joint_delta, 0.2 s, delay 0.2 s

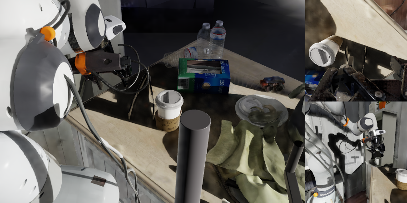R joints -11 -29 1 -148 -12 128 8, 414 -109 205, 12 -21 -97, 18 97 -19, 73. Camera -445 -163 836, 78 -6 -63, -7 -100 0

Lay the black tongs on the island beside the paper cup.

R500774455726555515421500
